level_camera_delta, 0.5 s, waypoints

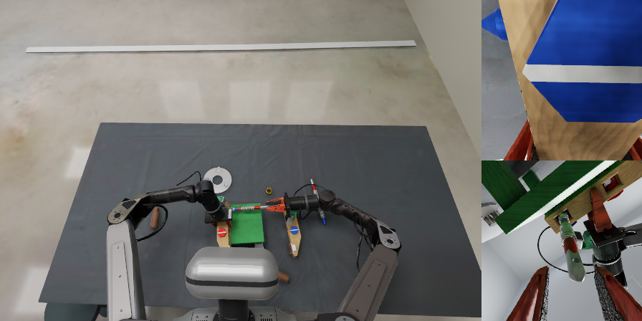R 102 1064 396, -99 15 -6, -4 -57 -82, 34. L -86 1098 319, 23 94 -24, 97 -23 5, 46. Camera 1212, -1 87 50, 100 2 0

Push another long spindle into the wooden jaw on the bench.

R522497503501501499501 L498501501500499501456
